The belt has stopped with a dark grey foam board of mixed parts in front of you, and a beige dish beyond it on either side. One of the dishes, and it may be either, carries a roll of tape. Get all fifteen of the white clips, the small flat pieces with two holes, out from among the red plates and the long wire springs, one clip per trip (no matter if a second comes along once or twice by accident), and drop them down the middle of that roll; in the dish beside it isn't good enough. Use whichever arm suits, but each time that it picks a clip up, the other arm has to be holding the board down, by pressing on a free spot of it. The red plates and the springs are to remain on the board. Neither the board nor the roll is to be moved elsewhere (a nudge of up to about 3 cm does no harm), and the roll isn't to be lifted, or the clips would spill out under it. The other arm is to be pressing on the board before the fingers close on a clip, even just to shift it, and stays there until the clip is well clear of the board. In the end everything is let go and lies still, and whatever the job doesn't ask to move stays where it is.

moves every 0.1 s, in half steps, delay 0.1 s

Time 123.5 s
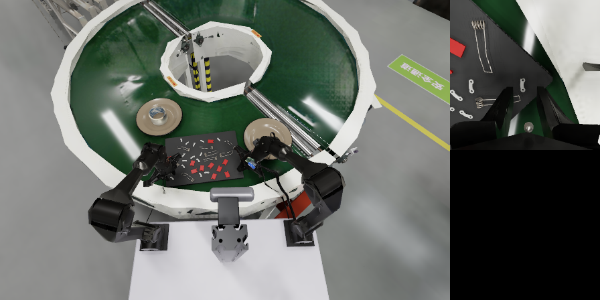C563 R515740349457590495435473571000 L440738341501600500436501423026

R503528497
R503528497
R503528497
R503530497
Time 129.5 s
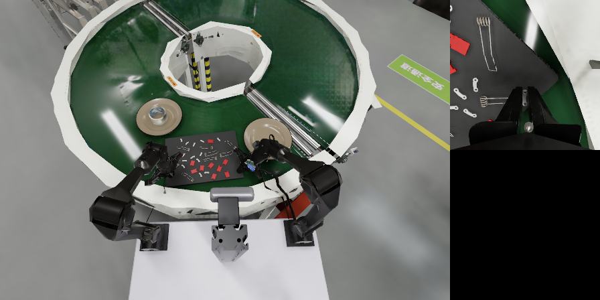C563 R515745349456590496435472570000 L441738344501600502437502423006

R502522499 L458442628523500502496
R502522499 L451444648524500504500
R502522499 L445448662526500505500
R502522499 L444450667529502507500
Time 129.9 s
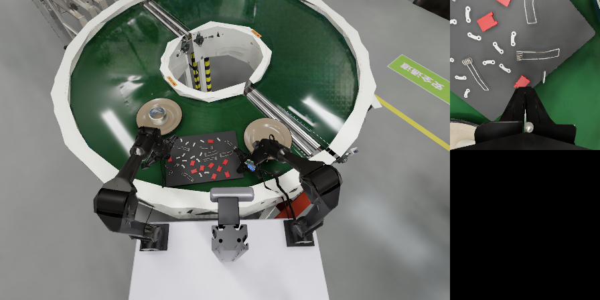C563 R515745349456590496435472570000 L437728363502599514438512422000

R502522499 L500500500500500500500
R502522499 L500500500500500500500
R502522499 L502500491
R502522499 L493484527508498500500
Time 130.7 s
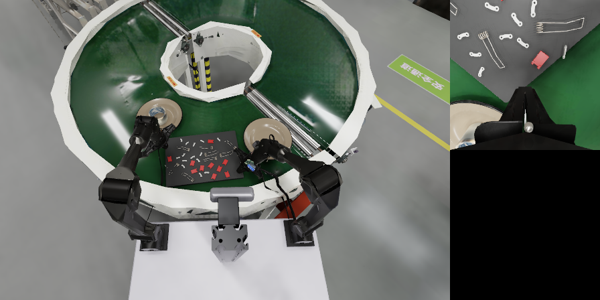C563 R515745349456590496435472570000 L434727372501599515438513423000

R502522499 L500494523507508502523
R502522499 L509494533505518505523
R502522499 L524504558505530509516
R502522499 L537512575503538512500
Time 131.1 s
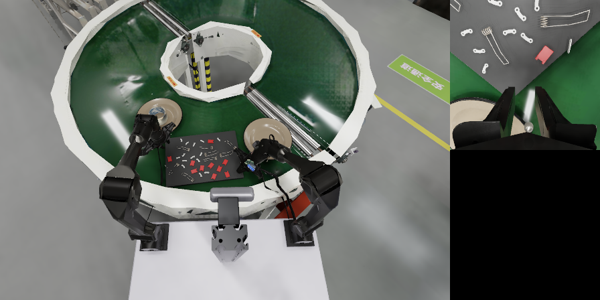C563 R515745349456590496435472570000 L435726375502599517435514425022

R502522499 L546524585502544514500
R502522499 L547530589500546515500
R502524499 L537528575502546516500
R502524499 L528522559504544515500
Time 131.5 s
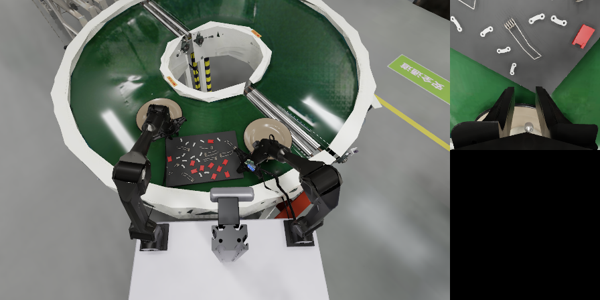C563 R515745349456590496435472570000 L442732390501599517419511442023

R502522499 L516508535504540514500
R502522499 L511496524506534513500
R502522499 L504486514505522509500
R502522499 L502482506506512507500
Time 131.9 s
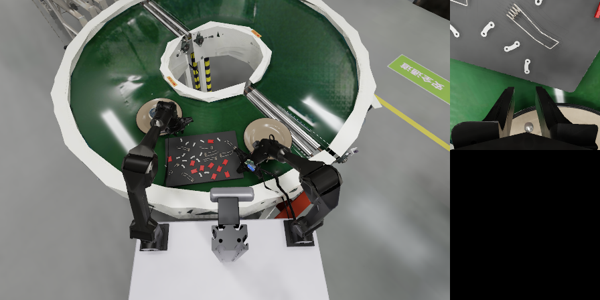C563 R515745349456590496435472570000 L445737396499599516408506460023

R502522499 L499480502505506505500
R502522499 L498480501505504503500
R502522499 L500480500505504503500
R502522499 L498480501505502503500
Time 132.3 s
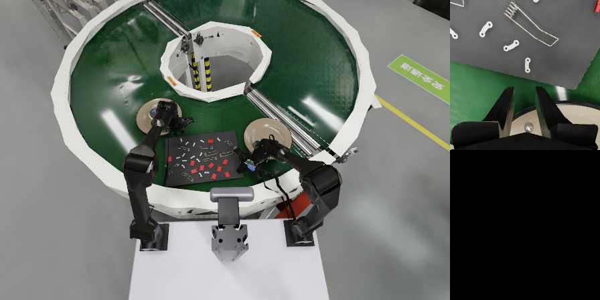C563 R515745349456590496435472570000 L446737396499599516407505463023

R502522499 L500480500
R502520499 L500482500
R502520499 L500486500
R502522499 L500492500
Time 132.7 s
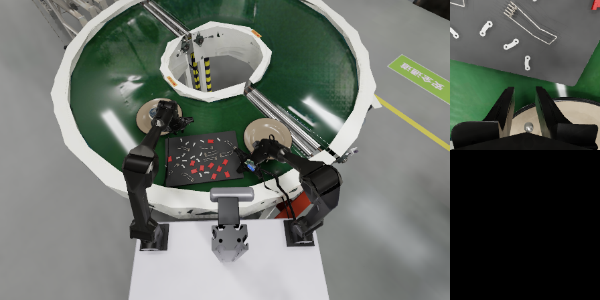C563 R515745349456590496435472570000 L446736396498598518407504464023

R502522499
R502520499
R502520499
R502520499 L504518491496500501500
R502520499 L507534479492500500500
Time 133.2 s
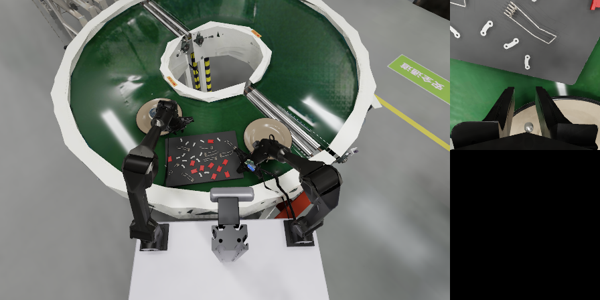C563 R515745349456590496435472570000 L446735396498598518407504464023

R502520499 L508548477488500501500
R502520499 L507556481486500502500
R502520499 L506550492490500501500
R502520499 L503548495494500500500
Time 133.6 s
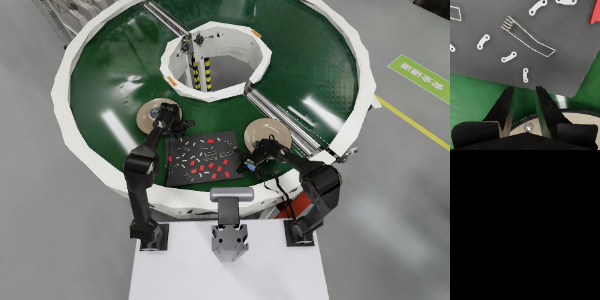C563 R515745349456590496435472570000 L446740393497599513407502464023

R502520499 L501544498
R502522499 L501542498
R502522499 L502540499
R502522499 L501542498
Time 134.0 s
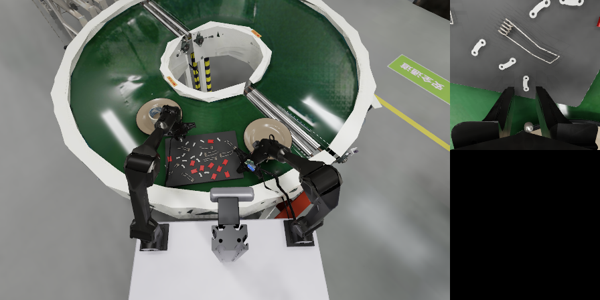C563 R515745349456590496435472570000 L447744393497599513407501465023

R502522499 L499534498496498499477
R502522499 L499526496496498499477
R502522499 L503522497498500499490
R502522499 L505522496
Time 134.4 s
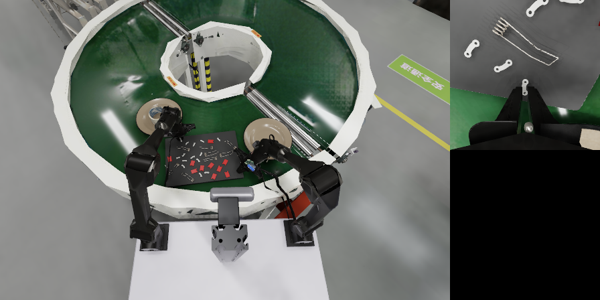C563 R515745349456590496435472570000 L446746393496599512407501464006

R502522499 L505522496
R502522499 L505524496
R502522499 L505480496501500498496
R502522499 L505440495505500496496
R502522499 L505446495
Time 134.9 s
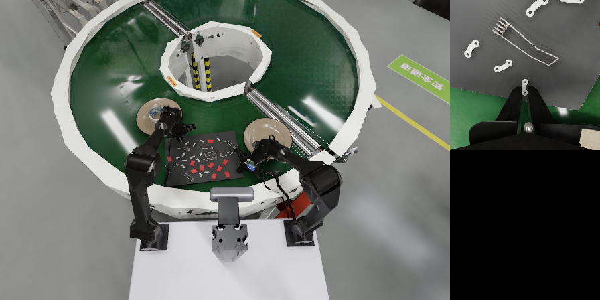C563 R515745349456590496435472570000 L446745393496599513407501465006

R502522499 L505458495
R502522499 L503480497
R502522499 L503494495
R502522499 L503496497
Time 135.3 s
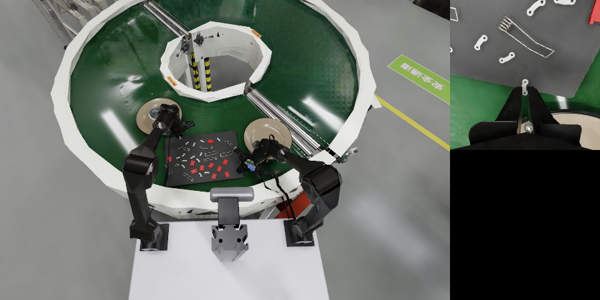C563 R515745349456590496435472570000 L446739393497599515407502464006

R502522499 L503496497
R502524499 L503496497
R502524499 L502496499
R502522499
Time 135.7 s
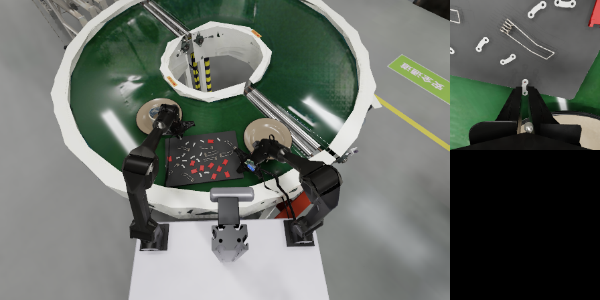C563 R515745349456590496435472570000 L446739393497599514407503464006

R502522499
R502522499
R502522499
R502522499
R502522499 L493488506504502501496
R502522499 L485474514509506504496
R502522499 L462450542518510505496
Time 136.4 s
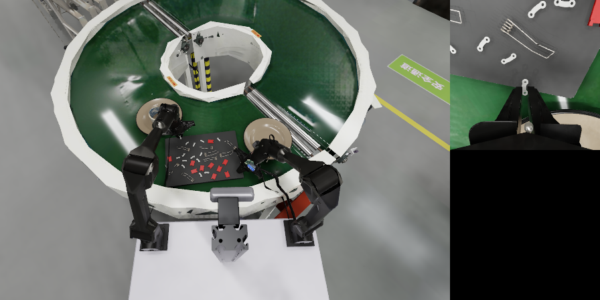C563 R515745349456590496435472570000 L446738393498599515406503465006

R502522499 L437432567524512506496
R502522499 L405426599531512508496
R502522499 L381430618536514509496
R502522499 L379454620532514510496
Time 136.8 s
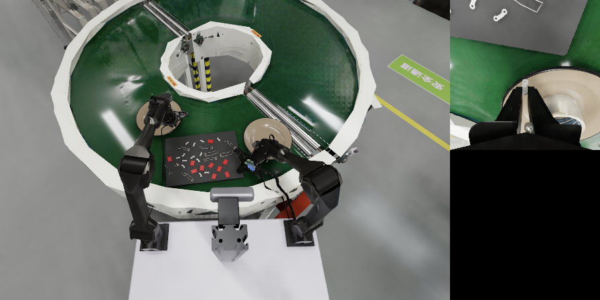C563 R515745349456590496435472570000 L438727404498596529404506472006

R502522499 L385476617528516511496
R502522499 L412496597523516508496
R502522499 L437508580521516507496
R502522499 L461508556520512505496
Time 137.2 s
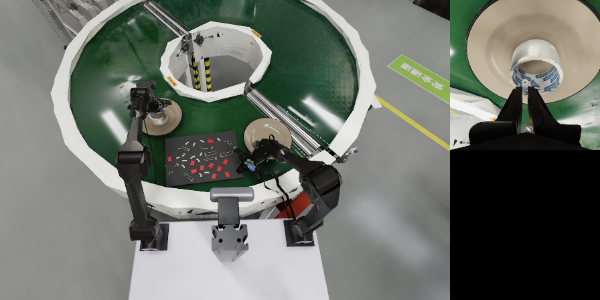C563 R515745349456590496435472570000 L420724421496591541402504481006

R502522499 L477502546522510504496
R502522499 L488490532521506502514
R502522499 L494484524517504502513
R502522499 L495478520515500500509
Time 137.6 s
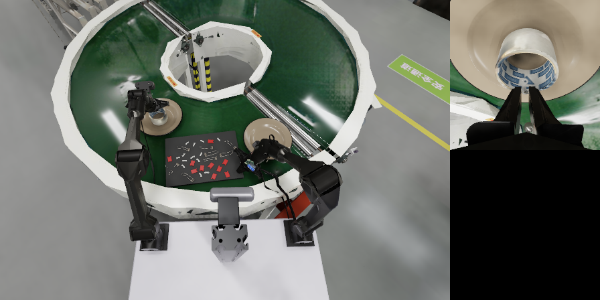C563 R515745349456590496435472570000 L416728425497590544401503487013

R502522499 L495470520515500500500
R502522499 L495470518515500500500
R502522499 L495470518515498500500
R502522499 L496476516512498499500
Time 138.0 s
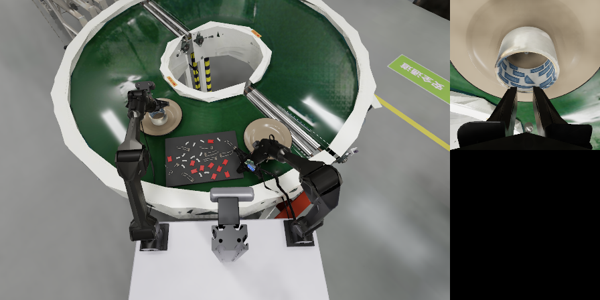C563 R515745349456590496435472570000 L416728426497589546401503488017

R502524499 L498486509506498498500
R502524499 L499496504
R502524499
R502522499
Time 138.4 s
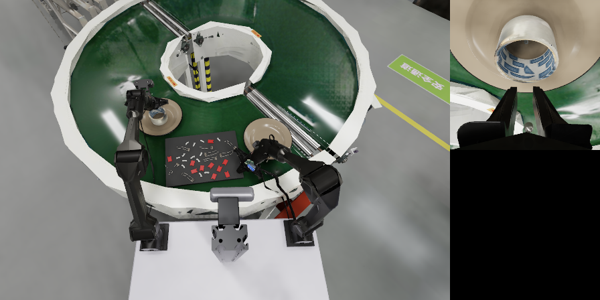C563 R515745349456590496435472570000 L416725427497587550401504488017

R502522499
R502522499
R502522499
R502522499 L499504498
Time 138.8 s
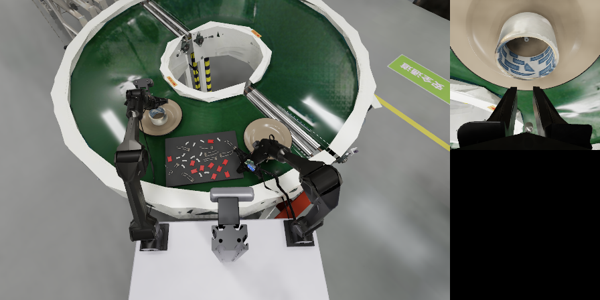C563 R515745349456590496435472570000 L416724427497586550401504487017

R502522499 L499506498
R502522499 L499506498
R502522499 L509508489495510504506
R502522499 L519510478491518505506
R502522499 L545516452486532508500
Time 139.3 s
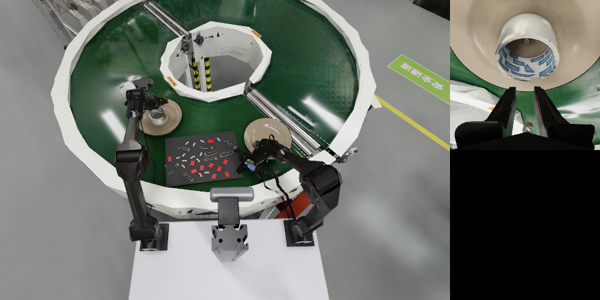C563 R515745349456590496435472570000 L416725427498587549401504488021

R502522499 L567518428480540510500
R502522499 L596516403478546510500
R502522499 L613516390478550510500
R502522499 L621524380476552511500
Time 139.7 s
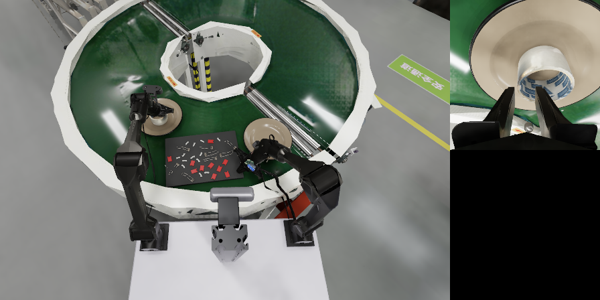C563 R515745349456590496435472570000 L426728415503592540400500508023

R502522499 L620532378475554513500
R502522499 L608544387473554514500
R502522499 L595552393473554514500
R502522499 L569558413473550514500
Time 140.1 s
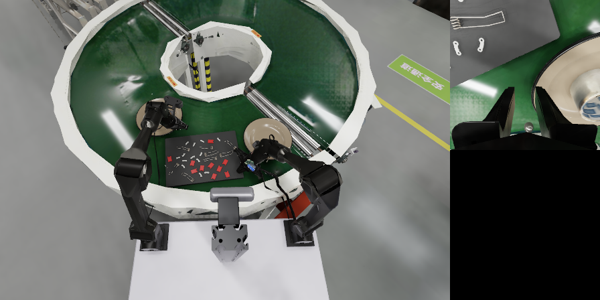C563 R515745349456590496435472570000 L445731398508596528407497536023

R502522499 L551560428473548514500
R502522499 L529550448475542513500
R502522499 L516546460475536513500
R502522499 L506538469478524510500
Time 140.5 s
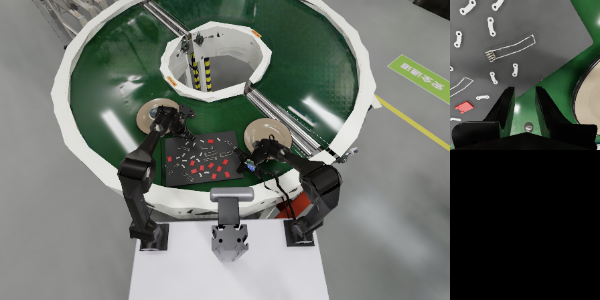C563 R515745349456590496435472570000 L453736390508598518418497557023

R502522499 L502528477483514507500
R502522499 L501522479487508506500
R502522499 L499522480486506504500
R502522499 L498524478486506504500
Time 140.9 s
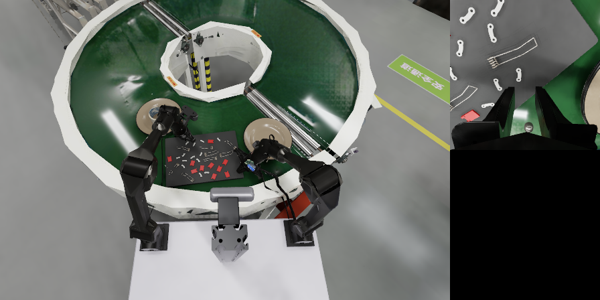C563 R515745349456590496435472570000 L454737389508599514421497562023

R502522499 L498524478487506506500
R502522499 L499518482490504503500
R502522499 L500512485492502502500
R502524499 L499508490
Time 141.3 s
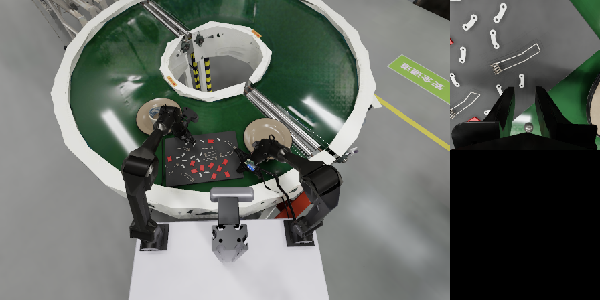C563 R515745349456590496435472570000 L454739388507599510423499563023

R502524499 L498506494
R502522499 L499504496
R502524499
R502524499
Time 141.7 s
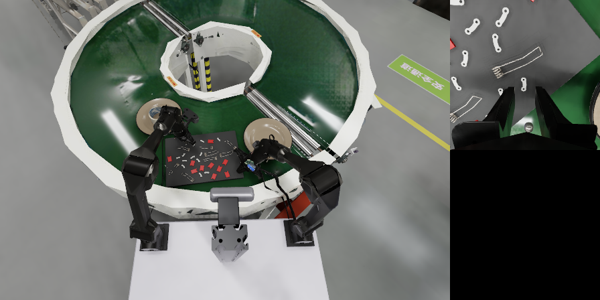C563 R515745349456590496435472570000 L454740387507599508423500564023

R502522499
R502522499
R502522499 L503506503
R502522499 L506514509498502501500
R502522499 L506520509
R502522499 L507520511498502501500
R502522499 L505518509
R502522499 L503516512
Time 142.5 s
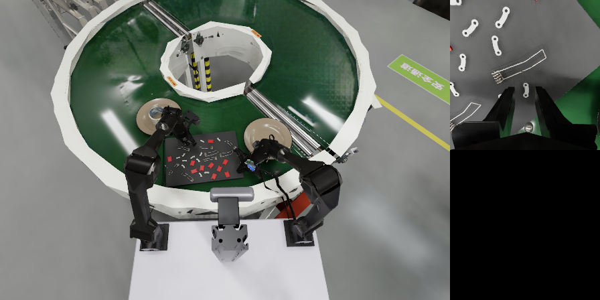C563 R515745349456590496435471570000 L454744386506600505424501564023

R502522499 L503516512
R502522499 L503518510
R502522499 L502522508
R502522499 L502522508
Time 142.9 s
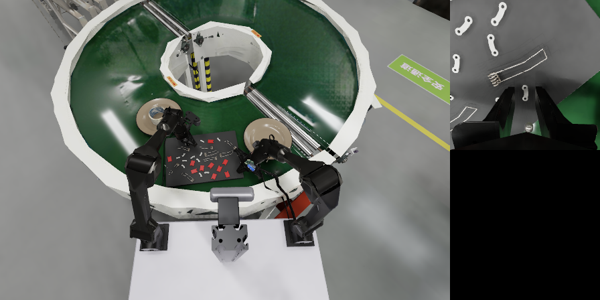C563 R515745349456590496435471570000 L454746387506600506424501565023

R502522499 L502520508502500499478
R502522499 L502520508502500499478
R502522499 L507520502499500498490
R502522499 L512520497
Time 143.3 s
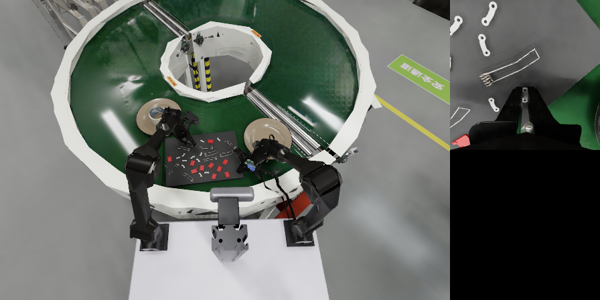C563 R515745349456590496435471570000 L453746388505600508424499565006

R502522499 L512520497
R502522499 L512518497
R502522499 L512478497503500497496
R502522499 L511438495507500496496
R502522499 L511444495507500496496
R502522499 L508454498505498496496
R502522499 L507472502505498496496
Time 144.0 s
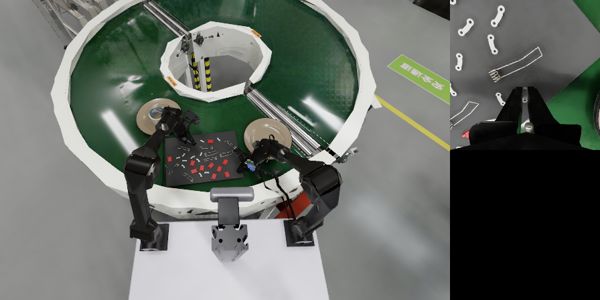C563 R515745349456590496435471570000 L454742387505600508424498566006

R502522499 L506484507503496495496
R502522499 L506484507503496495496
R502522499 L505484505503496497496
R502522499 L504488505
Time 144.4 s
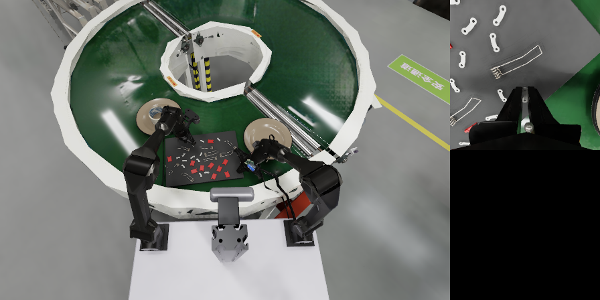C563 R515745349456590496435471570000 L454740387505599509424498565006

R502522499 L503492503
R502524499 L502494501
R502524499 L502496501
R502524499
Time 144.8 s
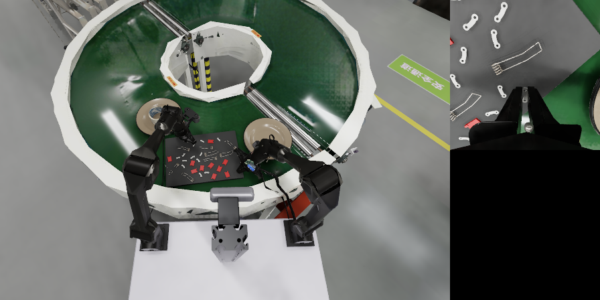C563 R515745349456590496435471570000 L454739388506599510423498564006

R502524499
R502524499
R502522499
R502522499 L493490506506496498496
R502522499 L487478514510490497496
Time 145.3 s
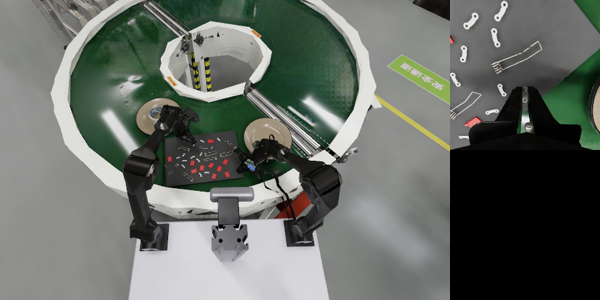C563 R515745349456590496435471570000 L454739388506599510423498564006

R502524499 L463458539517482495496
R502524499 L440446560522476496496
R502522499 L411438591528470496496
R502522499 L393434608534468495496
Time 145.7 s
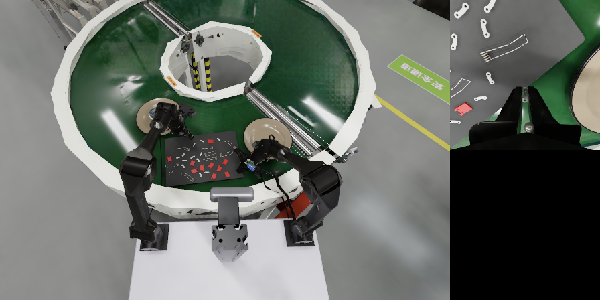C563 R515745349456590496435471570000 L450732393507598518418495557006

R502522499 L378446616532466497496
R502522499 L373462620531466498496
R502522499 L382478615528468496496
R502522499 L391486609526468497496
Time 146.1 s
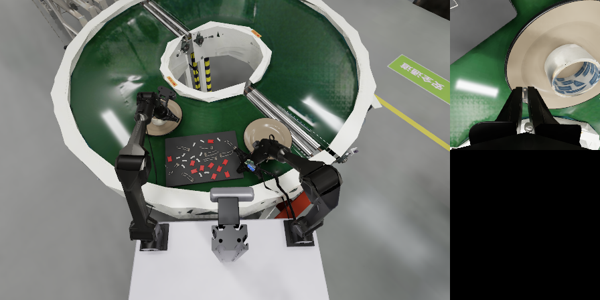C563 R515745349456590496435471570000 L431724411504594535409489539006

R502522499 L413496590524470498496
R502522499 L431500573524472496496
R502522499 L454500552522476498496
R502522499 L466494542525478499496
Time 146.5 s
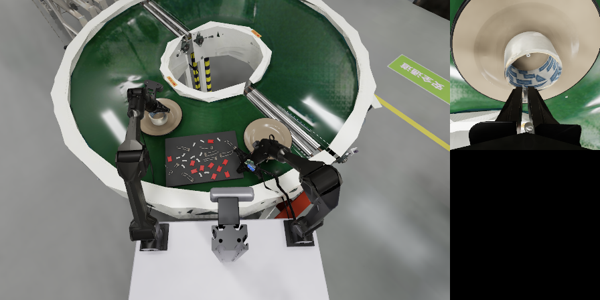C563 R515745349456590496435471570000 L419726423500591542403490523006

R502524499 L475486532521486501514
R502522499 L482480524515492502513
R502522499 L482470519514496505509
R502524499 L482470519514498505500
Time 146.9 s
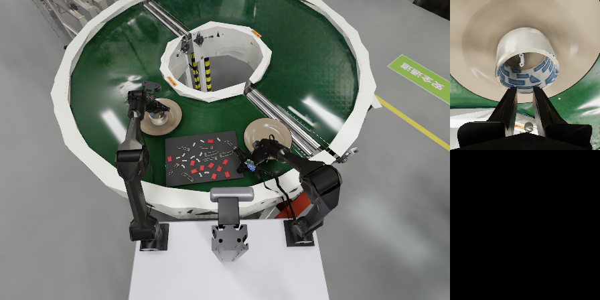C563 R515745349456590496435471570000 L418728425499589545402491516017

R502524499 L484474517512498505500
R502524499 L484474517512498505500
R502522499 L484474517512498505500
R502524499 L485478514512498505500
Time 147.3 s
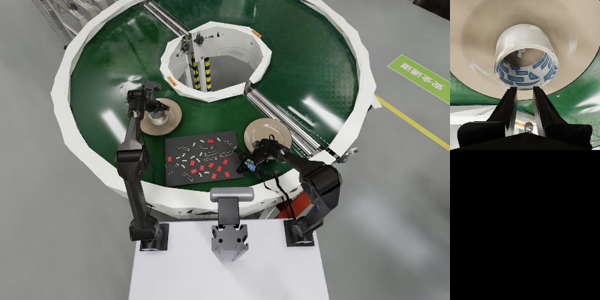C563 R515745349456590496435471570000 L417727426498589546402490515017

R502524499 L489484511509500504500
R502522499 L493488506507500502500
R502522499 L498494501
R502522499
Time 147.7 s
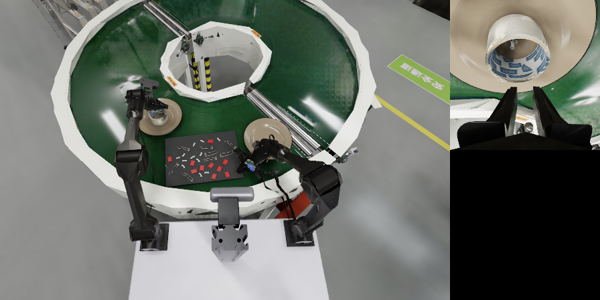C563 R515745349456590496435471570000 L416725427497586550402488514017

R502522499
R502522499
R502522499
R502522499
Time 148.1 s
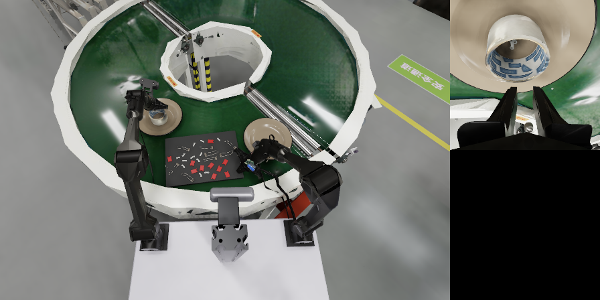C563 R515745349456590496435471570000 L416725427497586550402488514017

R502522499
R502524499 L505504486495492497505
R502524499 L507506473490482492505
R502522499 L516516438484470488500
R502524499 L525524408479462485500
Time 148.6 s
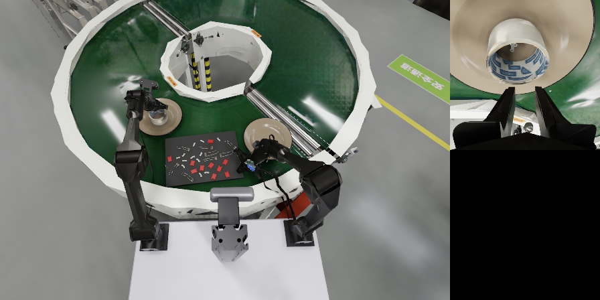C563 R515745349456590496435471570000 L415725425495587548401490509022

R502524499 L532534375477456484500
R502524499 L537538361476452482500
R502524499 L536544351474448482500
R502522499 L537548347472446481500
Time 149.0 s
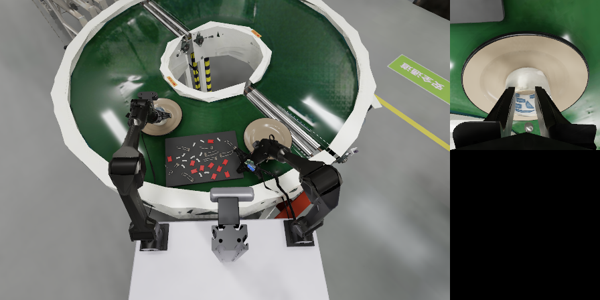C563 R515745349456590496435471570000 L420728405493593537401498486022

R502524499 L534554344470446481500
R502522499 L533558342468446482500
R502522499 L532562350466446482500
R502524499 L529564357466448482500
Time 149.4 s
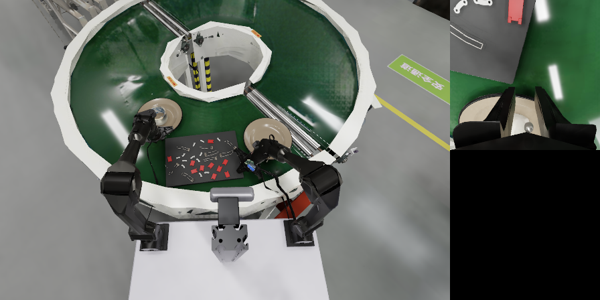C563 R515745349456590496435471570000 L425732380493597524409504458022

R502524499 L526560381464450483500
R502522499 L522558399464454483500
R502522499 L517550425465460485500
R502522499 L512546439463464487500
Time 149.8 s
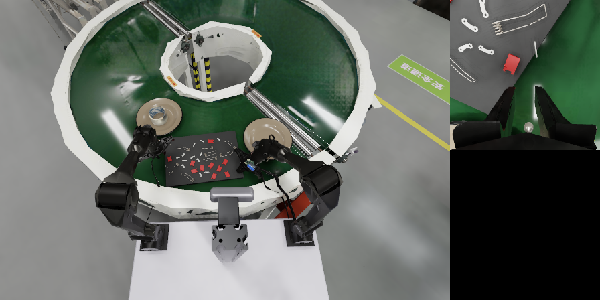C563 R515745349456590496435471570000 L428736365497599515423507436022

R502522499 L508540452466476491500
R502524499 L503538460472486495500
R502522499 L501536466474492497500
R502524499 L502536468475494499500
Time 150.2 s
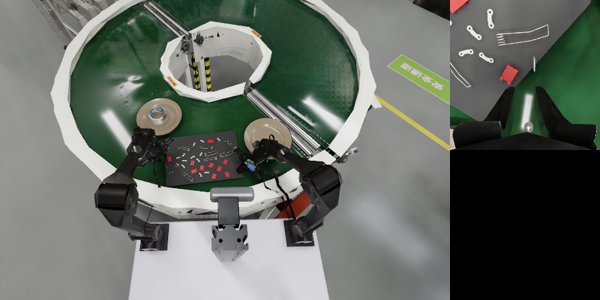C563 R515745349456590496435471570000 L430736362500599511431508428022

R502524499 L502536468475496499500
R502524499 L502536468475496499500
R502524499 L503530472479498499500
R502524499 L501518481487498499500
